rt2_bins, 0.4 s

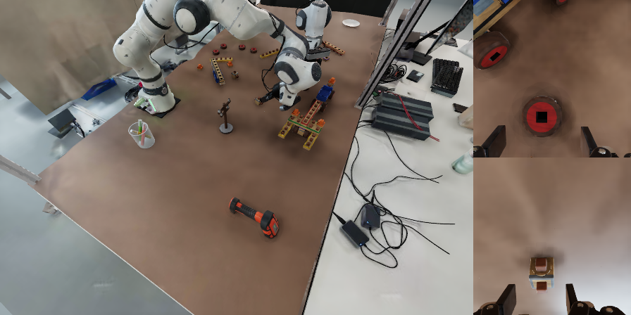R 517 -261 66, -64 20 -75, -31 -95 0, 54. L 652 19 67, 14 -15 -98, -73 -68 0, 75. Camera 821 -1087 765, -29 48 -83, 87 49 -2

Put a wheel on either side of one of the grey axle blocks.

0 115 133 112 129 130 127 99 132 129 109 128 128 122 39
